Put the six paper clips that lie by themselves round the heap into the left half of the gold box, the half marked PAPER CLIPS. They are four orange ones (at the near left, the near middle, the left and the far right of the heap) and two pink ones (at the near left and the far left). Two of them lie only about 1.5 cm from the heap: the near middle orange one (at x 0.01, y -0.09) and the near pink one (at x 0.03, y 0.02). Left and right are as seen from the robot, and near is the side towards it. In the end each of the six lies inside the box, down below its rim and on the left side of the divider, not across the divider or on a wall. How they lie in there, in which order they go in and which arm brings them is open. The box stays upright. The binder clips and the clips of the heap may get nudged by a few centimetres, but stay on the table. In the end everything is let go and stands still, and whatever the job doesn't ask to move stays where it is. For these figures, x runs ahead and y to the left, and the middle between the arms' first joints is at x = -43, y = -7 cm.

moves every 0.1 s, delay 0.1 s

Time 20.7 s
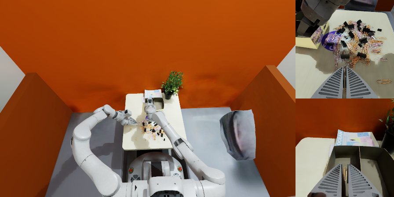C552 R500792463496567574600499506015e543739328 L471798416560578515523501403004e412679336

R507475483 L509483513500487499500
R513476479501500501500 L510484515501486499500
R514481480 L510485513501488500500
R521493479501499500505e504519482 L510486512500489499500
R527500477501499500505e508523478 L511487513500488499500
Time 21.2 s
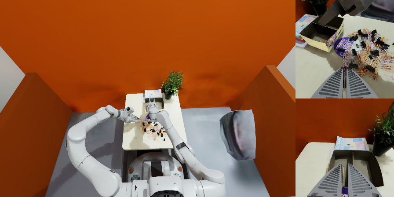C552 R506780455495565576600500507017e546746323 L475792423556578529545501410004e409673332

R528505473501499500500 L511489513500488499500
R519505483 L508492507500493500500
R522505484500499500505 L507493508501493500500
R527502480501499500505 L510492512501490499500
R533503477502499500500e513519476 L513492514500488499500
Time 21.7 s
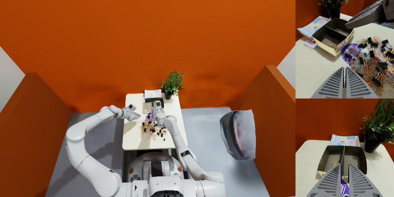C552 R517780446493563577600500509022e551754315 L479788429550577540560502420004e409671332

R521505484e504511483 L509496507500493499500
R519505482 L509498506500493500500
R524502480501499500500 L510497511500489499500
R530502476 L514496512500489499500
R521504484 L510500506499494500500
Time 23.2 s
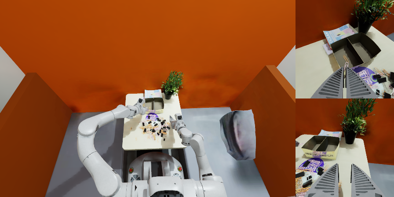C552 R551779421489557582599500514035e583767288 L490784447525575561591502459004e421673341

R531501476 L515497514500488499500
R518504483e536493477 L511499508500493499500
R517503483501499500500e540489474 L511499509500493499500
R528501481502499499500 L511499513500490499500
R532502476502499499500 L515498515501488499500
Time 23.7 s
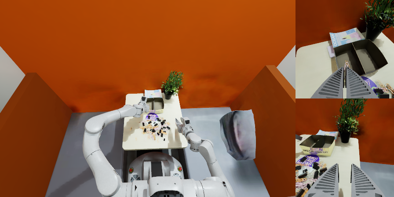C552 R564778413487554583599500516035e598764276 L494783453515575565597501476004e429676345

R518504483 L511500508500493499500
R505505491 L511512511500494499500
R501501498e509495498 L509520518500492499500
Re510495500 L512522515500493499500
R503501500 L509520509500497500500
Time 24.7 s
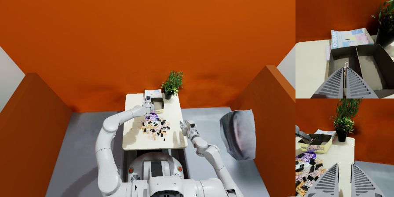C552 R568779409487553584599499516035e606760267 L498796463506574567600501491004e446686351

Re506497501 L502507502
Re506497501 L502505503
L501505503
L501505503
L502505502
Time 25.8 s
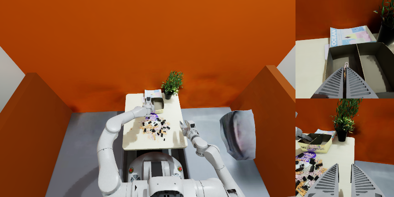C552 R568779408487553584599499516035e608759267 L499799465506574567600501491008e449689351

L501500500500500500508
hold
hold
hold
L500480491
L500459484
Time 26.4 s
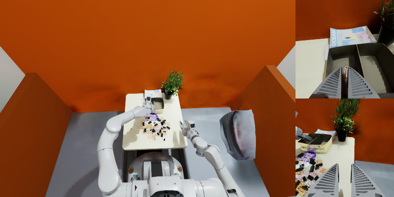C552 R568779408487553584599499516035e608759267 L499798463505575566600502490015e447687351

L502453474
L503460466500499499500
L505479463499498499500
L506492465
L508501464499498499500e496489497
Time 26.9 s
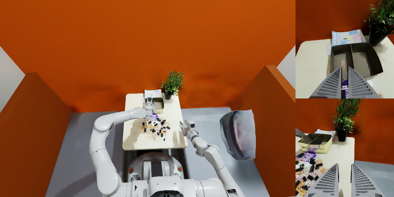C552 R568779408487553584599499516035e608759267 L501784447504575566600501492015e436678348

L505501475e503486499
L507495479
L508497472500498499500
L508502464e505489499
L505502475e510484500
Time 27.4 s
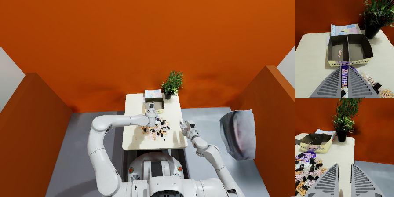C552 R568779408487553584599499516035e608759267 L504787431503576565600501495015e436674348

L508495478500499500500
L509496471
L509502463499498500500
L506502475e518483500
L508497477
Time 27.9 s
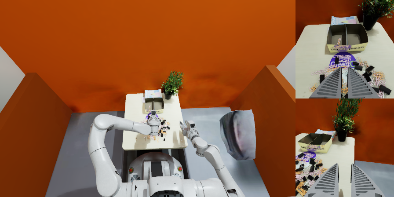C552 R568779408487553584599499516035e608759267 L507788418501577564600501497015e441669348

L509498471500499499500
L509501464e530480498
L507499477e527481497
L509498478500499500500
L507502470
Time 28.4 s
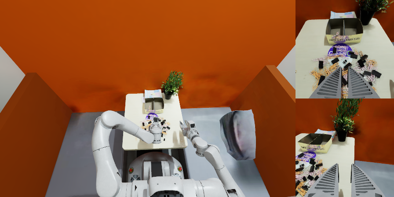C552 R568779408487553584599499516035e608759267 L510788405500577564600500499015e453662347

L508505463499498500500e534491496
L505503475e530489495
L507505478
L506512472499499500500
L507516467e534506496
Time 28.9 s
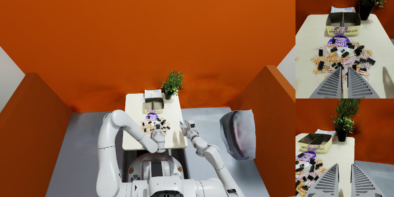C552 R568779408487553584599499516035e608759267 L514791390499578563600500501015e465661346

L504512475e531501494
L504510482
L503511485500499501500
L502512484
L502510487e520504494
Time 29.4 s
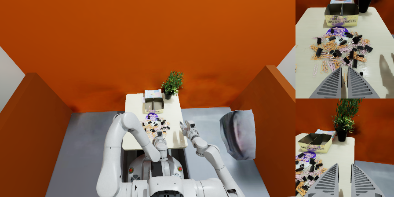C552 R568779408487553584599499516035e608759267 L516797380498578562600501502015e476664345

L501508490e518502494
L501505494
L500505495
L499505494
L499505495499499500500
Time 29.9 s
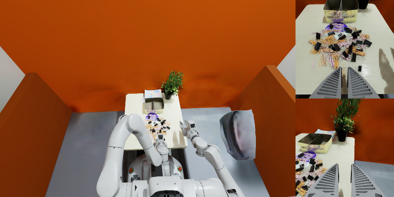C552 R568779408487553584599499516035e608759267 L517800377498578562600500502015e482666344

L499504495
L499504495
L499503497
L499502499
L498501500
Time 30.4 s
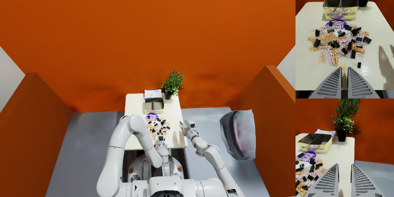C552 R568779408487553584599499516035e608759267 L518802375498579561600500502015e483668344

L498500500
L498500500
L498500500
L498500500
L498500500
L498500500
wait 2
L499503508
L498506515
L497508519
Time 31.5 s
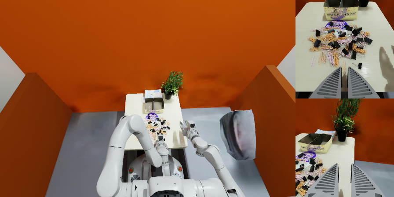C552 R568779408487553584599499516035e608759267 L517803377498579562600501503015e482668345

L498508518500501500500
L499508515
L501508511
L502506504
L502505499
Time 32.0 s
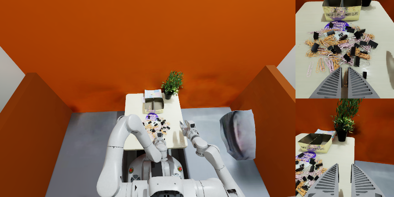C552 R568779408487553584599499516035e608759267 L516807383497579561600501503015e480670346

L503504496
L503503496
L502502496
L502502495
L502503494
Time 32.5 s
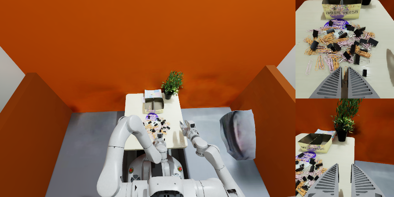C552 R568779408487553584599499516035e608759267 L516808382498579562600501503015e481672346

L502503493
L501503493500502500490
L501503493499502500489
L503503493
L503501494
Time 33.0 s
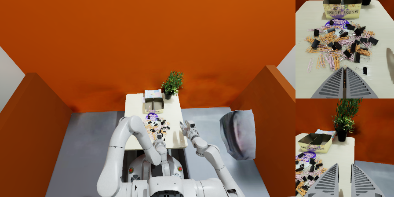C552 R568779408487553584599499516035e608759267 L515808381498578562600501503004e482672345

L503496496
L503491497
L501480501500500500507
L499472501
L499481502
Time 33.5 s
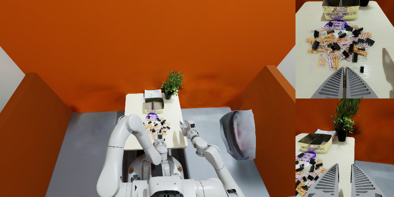C552 R568779408487553584599499516035e608759267 L517801379499579561600500502004e480668345

L499493502
hold
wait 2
L496484517
L493469533501501500500
L492469541
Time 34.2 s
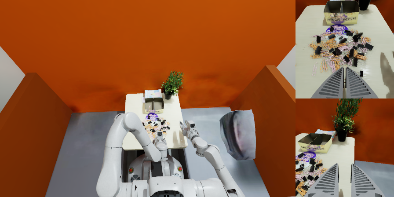C552 R568779408487553584599499516035e608759267 L515794385499579561600501501004e475661344

L492478539502501500500
L493482537
L495489524
L494493525501501499500
L493496531
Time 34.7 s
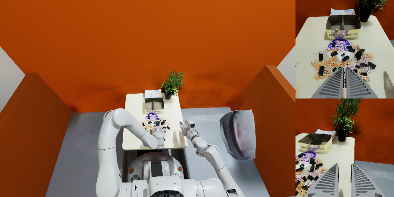C552 R568779408487553584599499516035e608759267 L512788399500578562600501499004e465652343

L492493539502501500500
L496495526
L496496525
L496497532501502500500e487505503
L493495540e485506504
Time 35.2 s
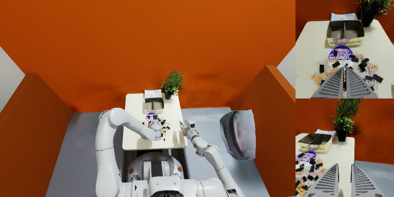C552 R568779408487553584599499516035e608759267 L509785414501577564600501498004e461652343

L494499524
L495498524501501499500
L495498531
L492497538502501500500
L495499524
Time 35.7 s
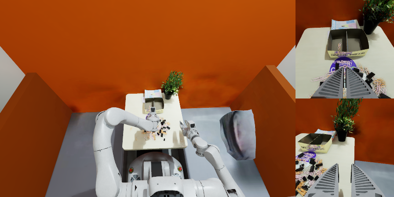C552 R568779408487553584599499516035e608759267 L505784429502576565600500497004e456654344

L495500523e493510504
L494499530501502500500e491512505
L490499537
L494500523
L494500524
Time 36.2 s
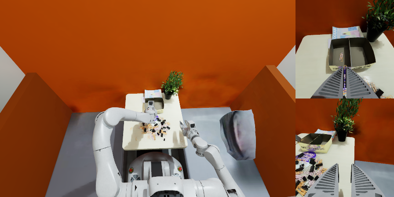C552 R568779408487553584599499516035e608759267 L502783442503575566600500496004e455657346

L495500530501502501500
L492499537
L495500522e498511504
L496511519e501519506
L496523521501501500500
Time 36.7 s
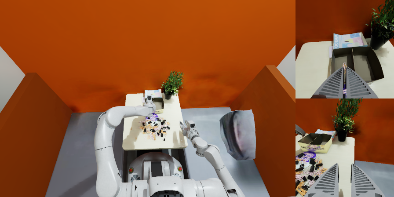C552 R568779408487553584599499516035e608759267 L500783455504575566600500494004e457662348

L496525522
L499517512
L500515507
L501517506
L500518505
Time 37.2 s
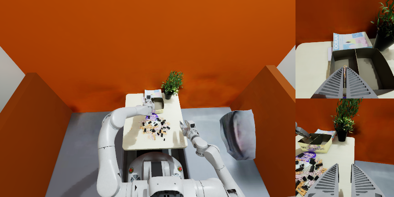C552 R568779408487553584599499516035e608759267 L499791462504574567600500494004e460671350

L500515504
L500512503
L500510502
L500509502
L500508502
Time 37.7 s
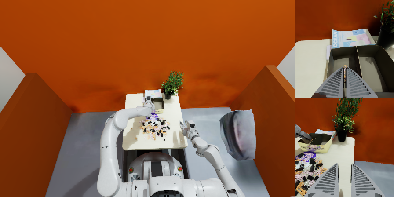C552 R568779408487553584599499516035e608759267 L499796464504574567600500494004e462676351

L500507502
L500507502
L500506502
L500504501
L500503501
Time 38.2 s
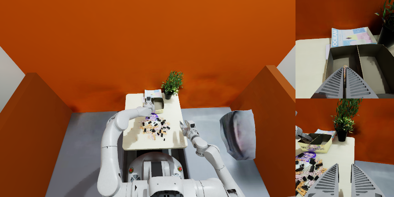C552 R568779408487553584599499516035e608759267 L499799465504574567600500494004e463678351

hold
hold
hold
hold
hold
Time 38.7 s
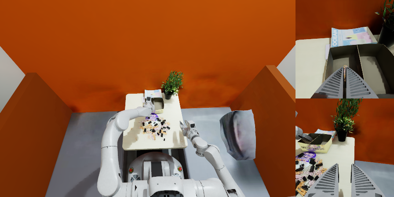C552 R568779408487553584599499516035e608759267 L499799465504574567600500494004e463679351

hold
hold
L500500500500500500514
L500500500500500500512
L500500500500500500508
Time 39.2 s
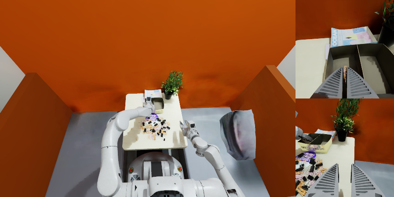C552 R568779408487553584599499516035e608759267 L499799465504574567600501493015e463679351

hold
hold
hold
L500480492
L500461485
L498452479
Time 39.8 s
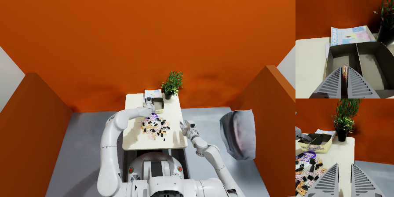C552 R568779408487553584599499516035e608759267 L499794461504575566600502492015e460674350

L497456472500498499500
L496475467499497499500
L495489467500497499500
L494499464
L494501464499497499500
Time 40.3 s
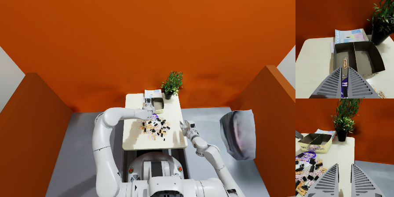C552 R568779408487553584599499516035e608759267 L497785444502575566600501495015e452659346

L495500465
L494500465499497500500
L494501465
L495501465500497499500
L494501464
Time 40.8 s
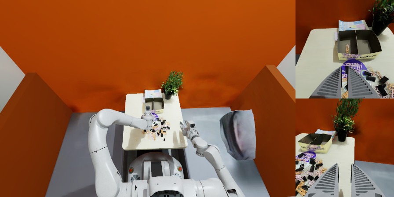C552 R568779408487553584599499516035e608759267 L495786426500576565600501500015e447656344

L495501464499498500500e504489496
L495501464499497500500e509488495
L496499465
L494503464499498500500
L495505465499498500500
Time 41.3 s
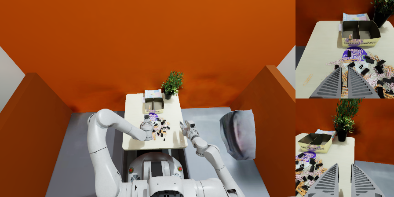C552 R568779408487553584599499516035e608759267 L493788407497577563600501503015e449653344

L495506465499497500500e518496499
L495511464e525500501
L496513467500498500500
L496514469
L498511478
